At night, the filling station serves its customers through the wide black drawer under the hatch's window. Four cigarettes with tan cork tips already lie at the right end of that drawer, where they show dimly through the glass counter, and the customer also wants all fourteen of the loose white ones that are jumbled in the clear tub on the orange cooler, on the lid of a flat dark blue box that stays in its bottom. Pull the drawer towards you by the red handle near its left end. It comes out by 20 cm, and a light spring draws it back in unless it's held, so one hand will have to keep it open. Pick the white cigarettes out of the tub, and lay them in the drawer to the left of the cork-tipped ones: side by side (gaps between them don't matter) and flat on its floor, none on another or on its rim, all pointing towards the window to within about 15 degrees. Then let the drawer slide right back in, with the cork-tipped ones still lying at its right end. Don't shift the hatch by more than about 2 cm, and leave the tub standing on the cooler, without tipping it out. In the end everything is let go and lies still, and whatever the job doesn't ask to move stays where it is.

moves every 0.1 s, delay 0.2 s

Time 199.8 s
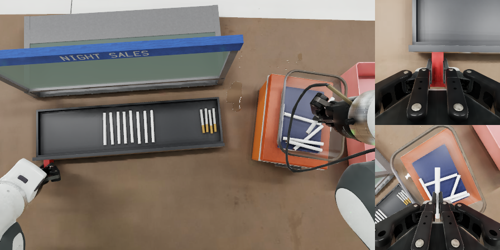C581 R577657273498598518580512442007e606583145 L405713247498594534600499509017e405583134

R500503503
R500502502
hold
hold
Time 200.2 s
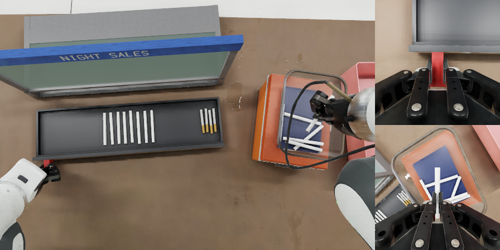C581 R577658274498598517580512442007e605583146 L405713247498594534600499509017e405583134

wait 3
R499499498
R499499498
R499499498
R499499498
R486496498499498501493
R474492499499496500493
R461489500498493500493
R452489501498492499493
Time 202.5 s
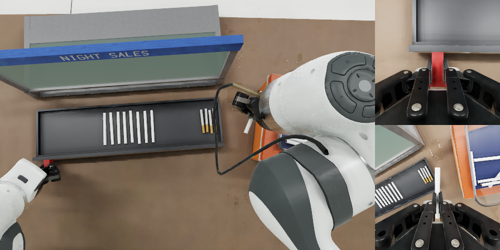C581 R537654274496599511592508463007e594587159 L405713247498594534600499509017e405583134

R466512507499494498493
R465516508499494497493
R464519508499493497493
R460521508499492497493
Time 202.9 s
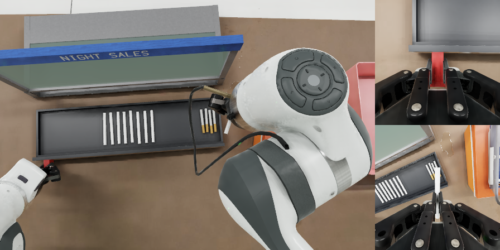C581 R526658274495599509595507469007e590590165 L405713247498594534600499509017e405583134

R469517508499494497493
R469521509500494497493
R469523510500494497493
R465527509500493496493
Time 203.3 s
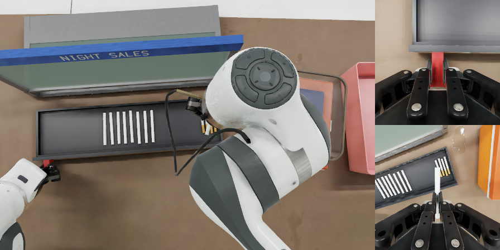C581 R516663274495600506597507475007e585594170 L405713247498594534600499509017e405583134

R472522509501495496493
R471525510501495496493
R471527511501494496493
R468530511502493496493
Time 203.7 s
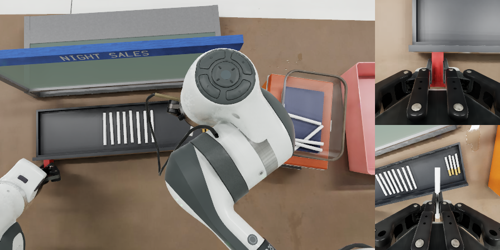C581 R506670274494600504598506481007e580599175 L405713247498594534600499509017e405583134

R476524510502495496493
R475527511502495496493
R474530511502494496493
R471534512502492496493
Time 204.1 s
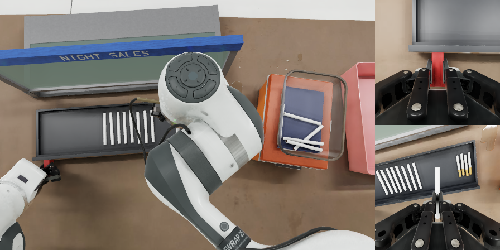C581 R498678275495600502599505486007e576604179 L405713247498594534600499509017e405583134

R477528511502494496493
R479532511502493496493
R480535511502492496493
R479540510502491496493
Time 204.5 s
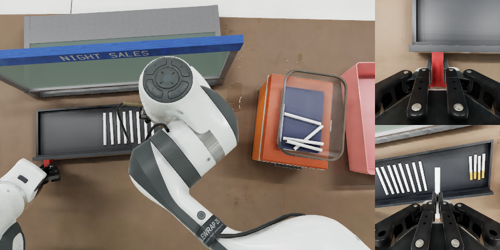C581 R491686275496600500600504493007e571611184 L405713247498594534600499509017e405583134

R483531510502493496493
R486535510502493496493
R490537510502492497493
R493535509502493497493
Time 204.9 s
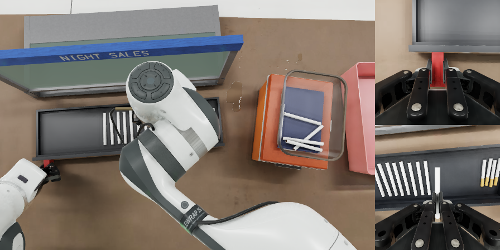C581 R486696275497600498600503501007e567617187 L405713247498594534600499509017e405583134

R496534509503495497493
R497530508504497498493
R497527507504498498493
R498519506504499498493
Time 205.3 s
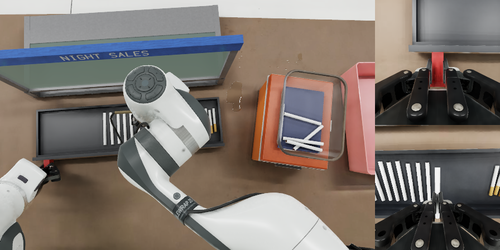C581 R484706276498600496600502506007e565622189 L405713247498594534600499509017e405583134

R499517503504499498493
R500515502504499498493
R501514501504499498493
R501512501504499498493
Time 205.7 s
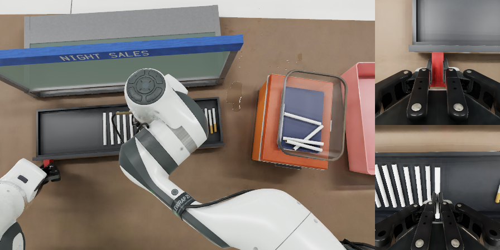C581 R484710276498600496600502507007e564624190 L405713247498594534600499509017e405583134

R501512500504499498493
R502513500504499497493
R502513499504499497493
R502513499504499497493
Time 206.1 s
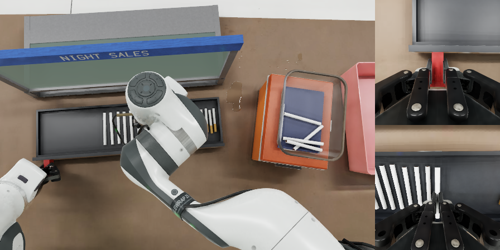C581 R484713276498600497600503507007e564624190 L405713247498594534600499509017e405583134

R501511500504500498493
R502508501504500498493
R502506502504500498493
R502504502504500498493
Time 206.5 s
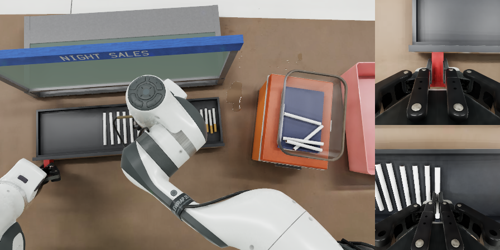C581 R484715275498600497600502507007e564624190 L405713247498594534600499509017e405583134

R502504502504500498493
R502504502503500498493
R502503500503500498493
R502501499
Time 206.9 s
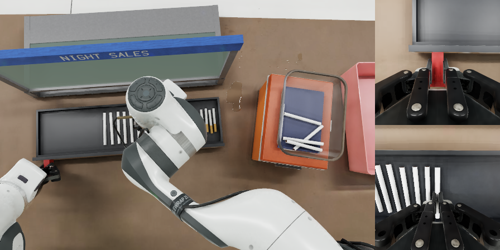C581 R484716276499600499600501508007e564624190 L405713247498594534600499509017e405583134

hold
R502498499
R503497499
R502497500
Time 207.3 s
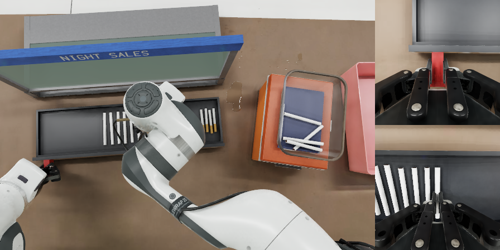C581 R483717276500600500600500508007e564624190 L405713247498594534600499509017e405583134

R502497500
R502499500
hold
hold
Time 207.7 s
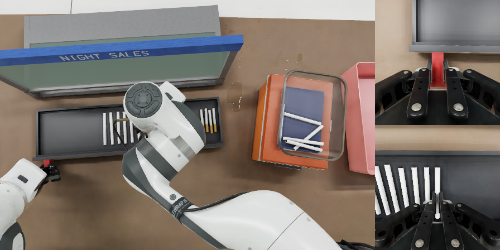C581 R484716276500600501600500508007e564623190 L405713247498594534600499509017e405583134

hold
hold
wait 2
R499500500499500500514
R499500500499500500507
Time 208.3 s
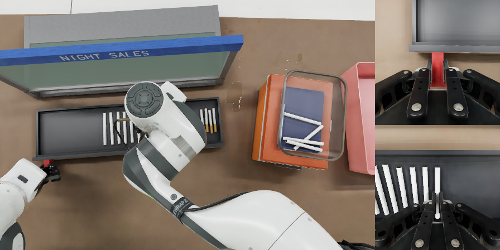C581 R484716275500600500600500508007e564623190 L405713247498594534600499509017e405583134

R499500500499500500507
hold
hold
hold
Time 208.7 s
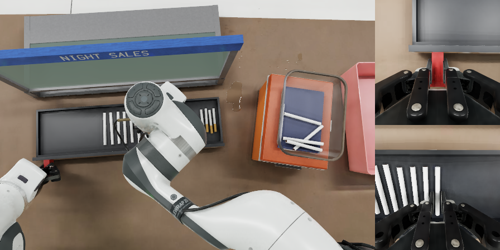C581 R484716275500600500600500508014e564623190 L405713247498594534600499509017e405583134

hold
hold
R498500501
R498501501
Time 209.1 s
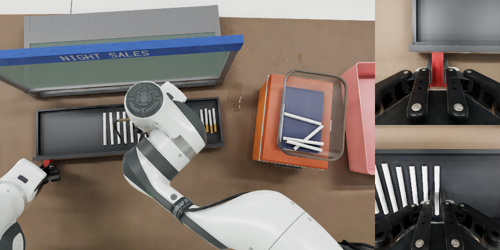C581 R485716275500600500600500508014e564623190 L405713247498594534600499509017e405583134

R498502501
R498502501
R498491501
R498479501
R502467501500494501500
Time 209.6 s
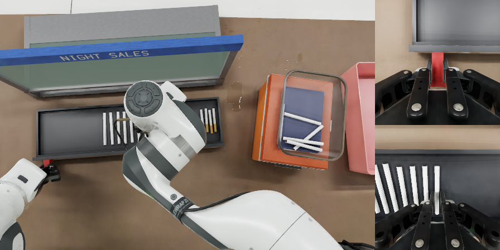C581 R484715275500600500600500508014e564623190 L405713247498594534600499509017e405583134

R506459500500487501500
R521450499500480500500
R535443497500476500500
R547439496500477499500
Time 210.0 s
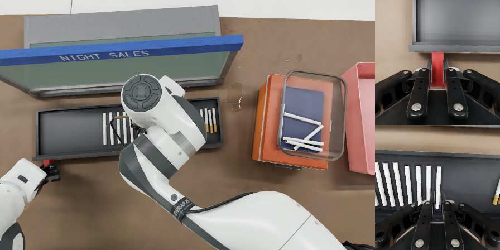C581 R485706277500600499599501516014e566621189 L405713247498594534600499509017e405583134

R556438494500478499500
R561441490500480499500
R562445487500482499500
R563448485500482499500
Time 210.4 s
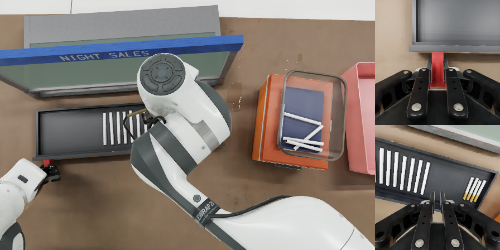C581 R497688279499600500593501537014e573612186 L405713247498594534600499509017e405583134

R563451484499481500500
R564454483499479500500
R565457483498478501500
R560466483498479501505
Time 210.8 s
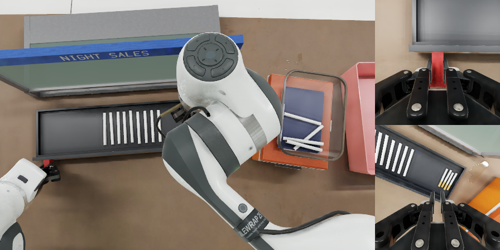C581 R515671280501600501584499554014e582602181 L405713247498594534600499509017e405583134

R555474484498481501505
R550481484499482501505
R534489484499487502500
R534492484499487502500
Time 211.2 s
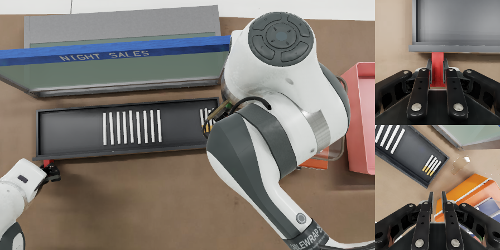C581 R533661280502600501572498570019e589596175 L405713247498594534600499509017e405583134

R538493484498486502500
R545492486499485502500
R537494486499489502500
R539495486499489502500
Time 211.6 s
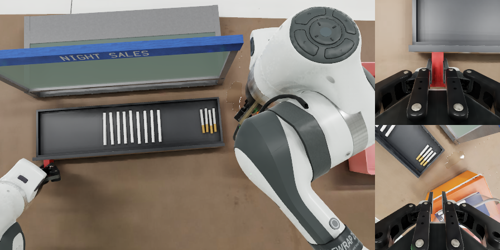C581 R544658280502600500560499580019e594593171 L405713247498594534600499509017e405583134

R541497486499487502500
R546499486499485502500
R537500486499489503500
R538502487500489503500
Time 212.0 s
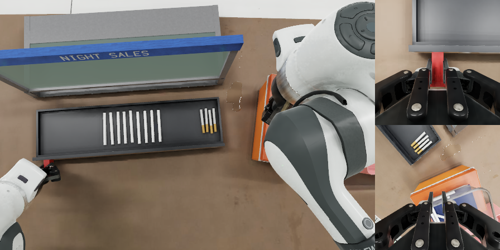C581 R554657279503600500551499586019e597591168 L405713247498594534600499509017e405583134

R536504487500489503500
R535505488501489503500
R533505488501490503500
R524504489501493504500
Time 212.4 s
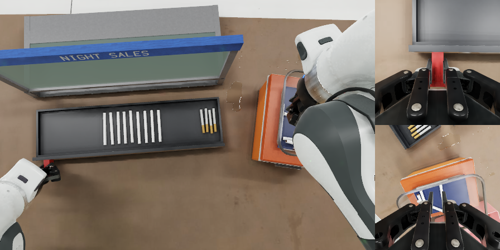C581 R565658279503600498541500591019e599589166 L405713247498594534600499509017e405583134

R519503489501494504500
R516503489501495504500
R515503489501495503500
R514503490501496503500
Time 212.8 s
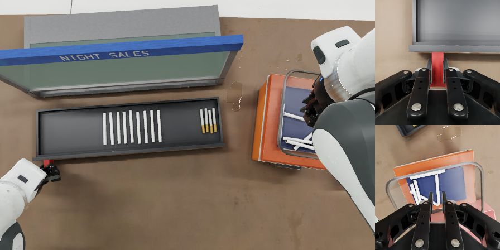C581 R573659279503600498534501594019e601588164 L405713247498594534600499509017e405583134

R512503490501496503500
R512503490502496503500
R512502490502496503500
R511502490502497503500
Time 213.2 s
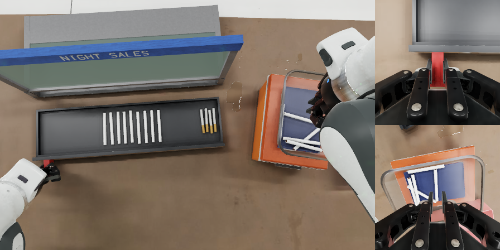C581 R575660279503600498531501595019e601588163 L405713247498594534600499509017e405583134

R509501490501498503500
R506500490501499503500
R504500491501499504500
R503500490502499504500
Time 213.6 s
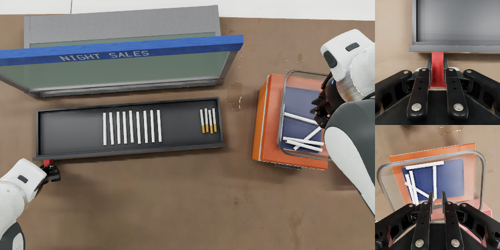C581 R577660279503600498529501596019e602588163 L405713247498594534600499509017e405583134

R503500490502499503500
R503500490502499503500
R503500490
R502502491
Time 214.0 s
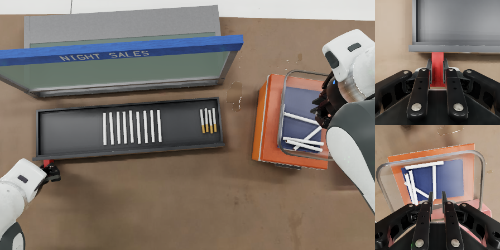C581 R578660278502600499529500596019e602587161 L405713247498594534600499509017e405583134

R500503494
R499504497
R498503501
R498502502
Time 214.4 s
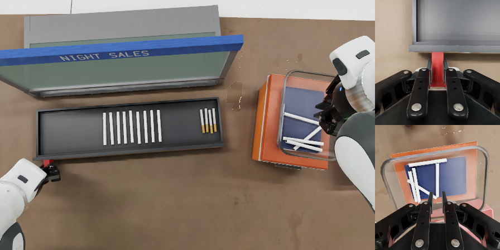C581 R579660276500600500528500596019e603586158 L405713247498594534600499509017e405583134

R498500503
R498500503
R498500503
R499500503
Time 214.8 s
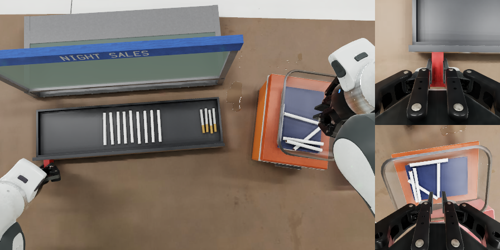C581 R578660275500600500528500596019e603586158 L405713247498594534600499509017e405583134

R500500504
R500500504
R500500504
R499500503
R499500503
R499501503
R500501502
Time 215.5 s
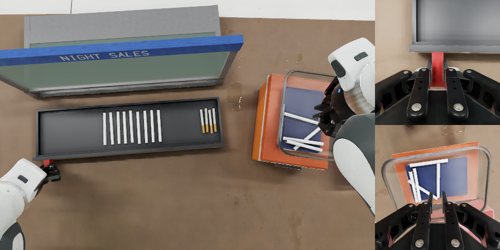C581 R578660276500600500528500596019e602586158 L405713247498594534600499509017e405583134

hold
hold
hold
hold
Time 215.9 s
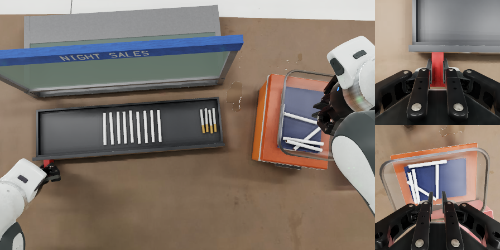C581 R578661277500600500528500596019e602586159 L405713247498594534600499509017e405583134

R501499498
R501513498
R501527498
R501539498
R501543499
R501540499
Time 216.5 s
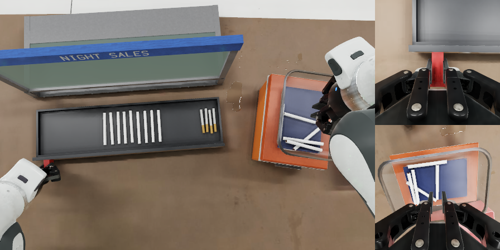C581 R578665277500600499528501596019e602587160 L405713247498594534600499509017e405583134

R501532498
R501520498
R502515497
R502513497
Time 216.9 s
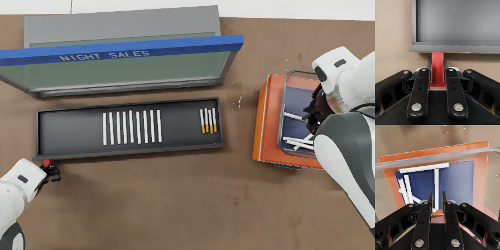C581 R578675277500600498528502596019e602587162 L405713247498594534600499509017e405583134

R502513497
R502512497
R501512498
R501513498
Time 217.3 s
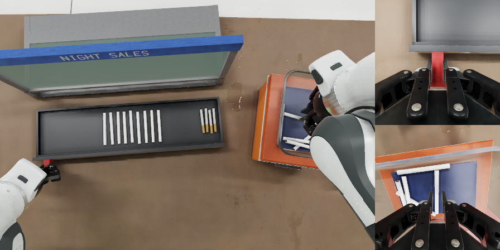C581 R578678277500600498528502596019e602587162 L405713247498594534600499509017e405583134

R501514499
R501512499
R501509498
R501506498
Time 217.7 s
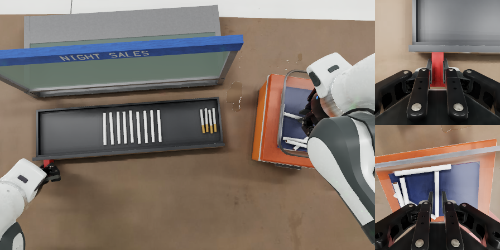C581 R578680277500600498528502596019e602588163 L405713247498594534600499509017e405583134

R502505498
R502504498
R501504498
R502504498
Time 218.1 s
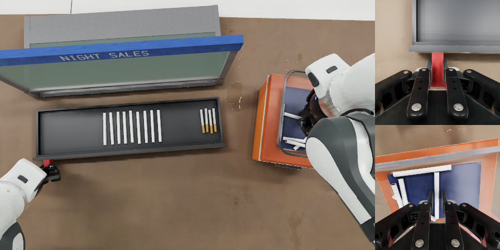C581 R578681277500600499528502596019e602588163 L405713247498594534600499509017e405583134

R502502497
R502501497
R502501496500501499481
R502501496500501499481
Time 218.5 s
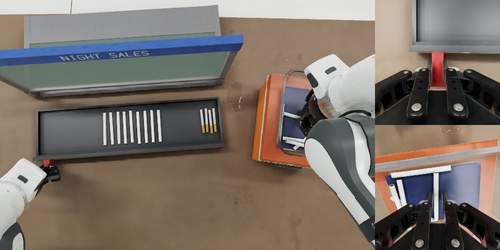C581 R578682277499600500528501596019e602588163 L405713247498594534600499509017e405583134

R502501496500501499481
R502501496499500499493
R502501496499500499493
R502501497499500499493
